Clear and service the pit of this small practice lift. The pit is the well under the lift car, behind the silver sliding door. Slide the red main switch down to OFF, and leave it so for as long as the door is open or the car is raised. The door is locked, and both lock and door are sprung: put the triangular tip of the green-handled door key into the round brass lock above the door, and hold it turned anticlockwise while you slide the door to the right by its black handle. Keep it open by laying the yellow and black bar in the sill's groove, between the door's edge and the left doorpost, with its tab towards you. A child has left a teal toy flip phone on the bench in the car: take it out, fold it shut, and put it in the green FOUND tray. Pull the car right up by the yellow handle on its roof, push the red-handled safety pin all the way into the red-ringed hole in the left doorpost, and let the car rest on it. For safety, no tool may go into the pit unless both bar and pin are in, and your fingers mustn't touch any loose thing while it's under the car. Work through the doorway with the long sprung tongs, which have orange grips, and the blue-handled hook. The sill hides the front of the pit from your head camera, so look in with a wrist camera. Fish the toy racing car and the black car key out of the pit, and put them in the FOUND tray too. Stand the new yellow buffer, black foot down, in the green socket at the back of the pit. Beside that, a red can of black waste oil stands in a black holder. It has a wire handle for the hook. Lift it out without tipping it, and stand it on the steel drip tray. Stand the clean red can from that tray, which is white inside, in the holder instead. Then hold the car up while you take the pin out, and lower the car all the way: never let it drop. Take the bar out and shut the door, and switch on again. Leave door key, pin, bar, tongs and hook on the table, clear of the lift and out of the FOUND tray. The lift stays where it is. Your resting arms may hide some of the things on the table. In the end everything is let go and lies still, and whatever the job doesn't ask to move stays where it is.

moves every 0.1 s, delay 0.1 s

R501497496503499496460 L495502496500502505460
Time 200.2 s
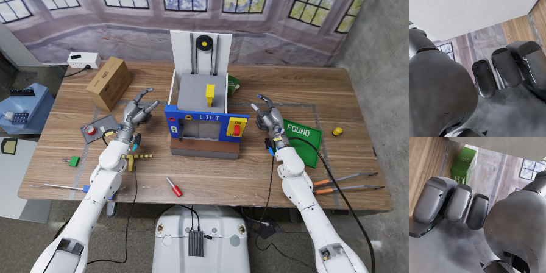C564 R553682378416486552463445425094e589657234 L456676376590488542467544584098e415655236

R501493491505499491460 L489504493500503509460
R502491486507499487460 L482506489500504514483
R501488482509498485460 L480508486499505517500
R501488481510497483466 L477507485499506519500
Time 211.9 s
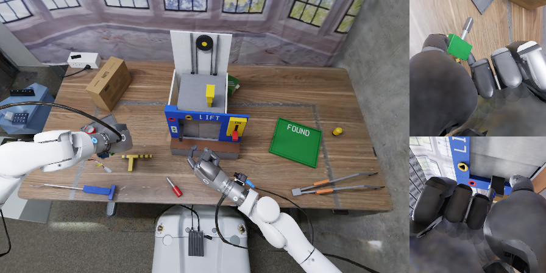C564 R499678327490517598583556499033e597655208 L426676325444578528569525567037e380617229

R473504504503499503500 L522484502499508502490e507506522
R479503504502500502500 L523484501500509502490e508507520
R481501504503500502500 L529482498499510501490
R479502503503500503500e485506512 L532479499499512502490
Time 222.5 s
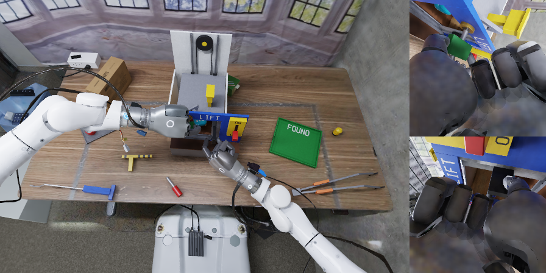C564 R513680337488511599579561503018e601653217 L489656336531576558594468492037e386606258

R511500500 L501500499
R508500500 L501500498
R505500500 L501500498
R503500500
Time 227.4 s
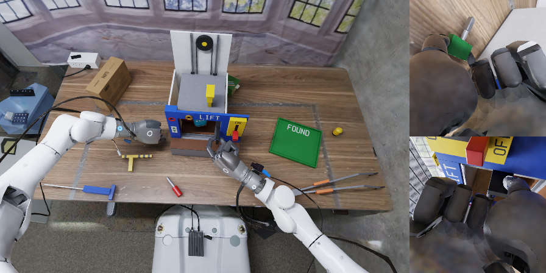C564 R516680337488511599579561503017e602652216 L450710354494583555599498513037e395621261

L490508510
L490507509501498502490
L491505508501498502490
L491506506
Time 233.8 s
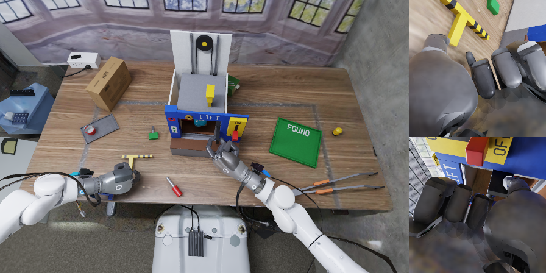C564 R516680337488511599579561503017e602652216 L429711315497565576600501502037e377612216

L501506515
L500504513
L500505508
L501503504
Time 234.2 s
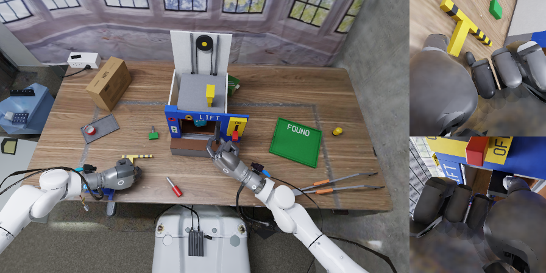C564 R516680337488511599579561503017e602652216 L429714320498564576600500503037e380622216

L501503504e504510499
L500504505e505512500
L500503507
L500502508
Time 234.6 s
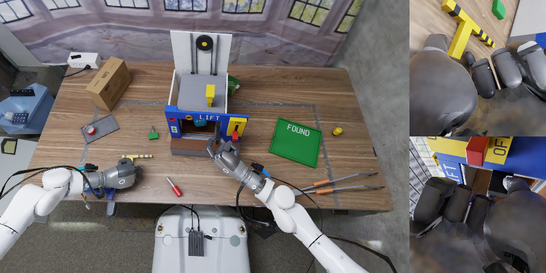C564 R516680337488511599579561503017e602652216 L429716321498565576600500503037e382625217

L501502504
hold
hold
hold
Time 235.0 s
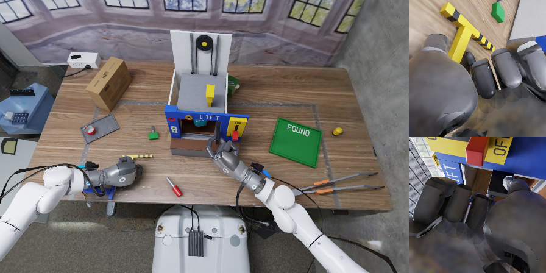C564 R516680337488511599579561503017e602652216 L429716323498564576600500503037e382626218

hold
L500500500500500500463
L500500500500500500463
L500500500500500500489
L500500499500500500489
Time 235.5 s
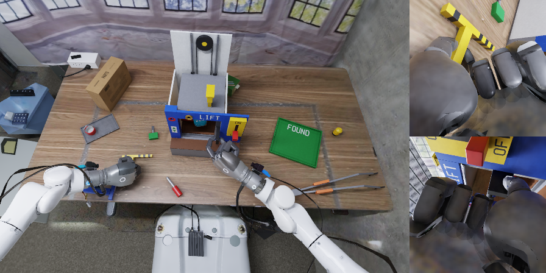C564 R516680337488511599579561503017e602652216 L429716323498564576600500503014e382626218

L500500499500500500489
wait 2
L503489499
L506478499
L516466500
L525461498500501500490
L536461495500503500490
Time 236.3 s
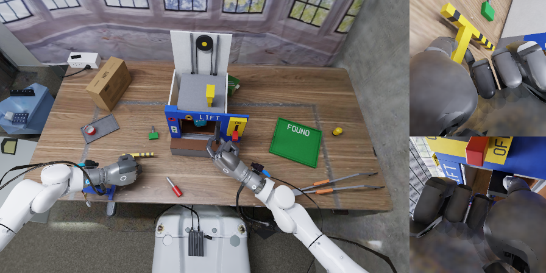C564 R516680337488511599579561503017e602652216 L433708321497566575600500504014e380622217

L542463495501503500490e501502498
L546464495500503499490e503510500
L547462496
L541467501501502499490
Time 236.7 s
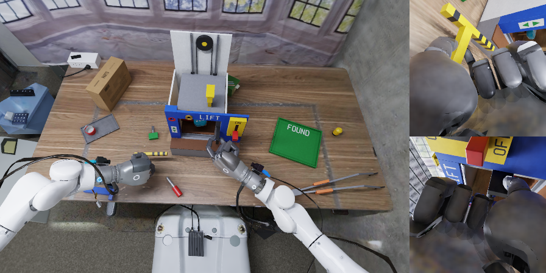C564 R516680337488511599579561503017e602652216 L449695318500567574600500501014e380621217

L537475502
L533482503
L535488506500502500490
L537494509499503500490
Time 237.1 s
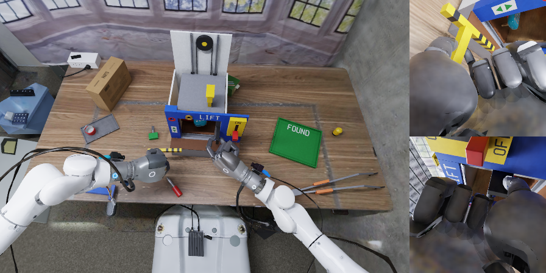C564 R516680337488511599579561503017e602652216 L463687318500568574600500500014e382625223

L537496510499503499490
L537500511498502499490
L536504513496502500490
L534504512496503500490
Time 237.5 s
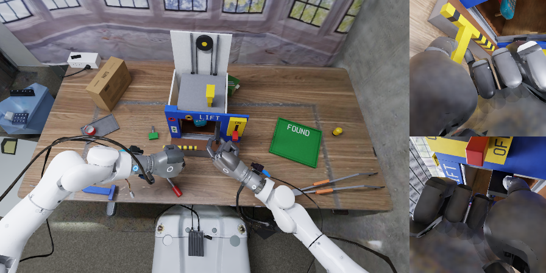C564 R516680337488511599579561503017e602652216 L477687321502570571600500497014e389633234

L522501509
L516502510
L514505512499500500490
L514504510498501500490e507497519
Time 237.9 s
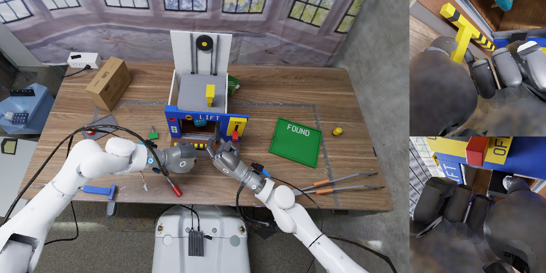C564 R516680337488511599579561503017e602652216 L486689325504573569600500495014e396638243

L511503509e504494517
L508502509
L505501505
L504500505
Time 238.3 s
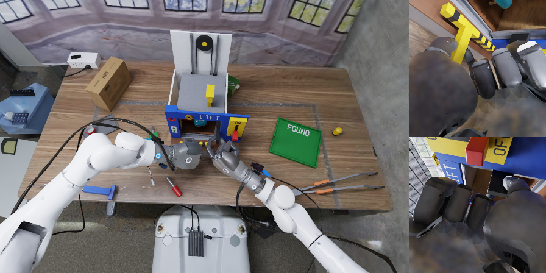C564 R516680337488511599579561503017e602652216 L490691328504574568600500494014e398637248

L502501508499500500490
L503501508e501494509
L503501509e500494508
L502502508
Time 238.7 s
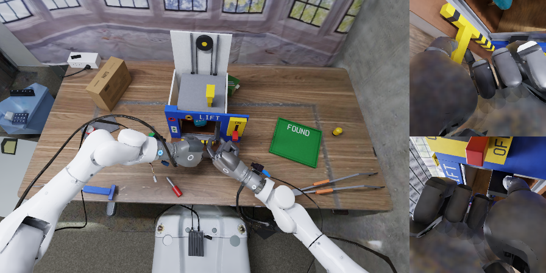C564 R516680337488511599579561503017e602652216 L491692330504574567600500494014e400637251

L501501505
L502498502
L501498501
L501498501
